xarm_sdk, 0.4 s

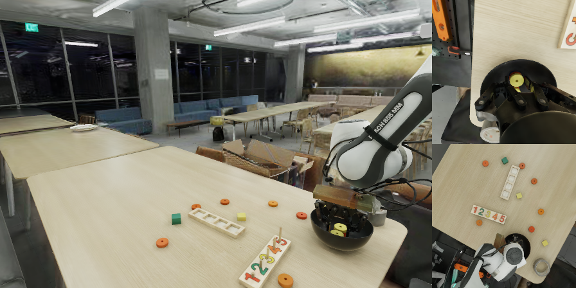R 386 -131 33, -1 0 -100, 99 16 -1, 44. Camera 198 563 485, 68 -68 -26, -71 -70 -2
arm.set_servo_cartesian([386.2, -131.2, 32.7, -179.5, 0.0, 99.1])
arm.set_gripper_position(449)

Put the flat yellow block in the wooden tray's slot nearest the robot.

arm.set_servo_cartesian([385.8, -130.7, 35.7, -179.7, 0.1, 99.1])
arm.set_gripper_position(456)
